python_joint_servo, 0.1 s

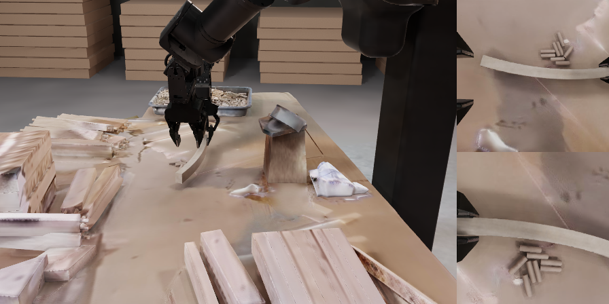R joints 102 -139 -62 -96 -50 38 21, 414 -165 45, 3 23 -97, 99 -14 0, 18. L joints 86 154 53 -87 46 23 -41, 467 79 139, -7 -25 -97, -96 27 0, 45. Camera 509 1227 580, -11 -92 -38, -99 12 0
right.servo_j([1.783, -2.427, -1.078, -1.681, -0.872, 0.659, 0.367])
right.gripper.move(0.018)
left.servo_j([1.501, 2.692, 0.919, -1.522, 0.801, 0.402, -0.719])
left.gripper.move(0.045)

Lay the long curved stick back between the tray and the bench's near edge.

right.servo_j([1.762, -2.408, -1.085, -1.727, -0.883, 0.683, 0.357])
right.gripper.move(0.000)
left.servo_j([1.503, 2.693, 0.918, -1.521, 0.801, 0.402, -0.721])
left.gripper.move(0.046)
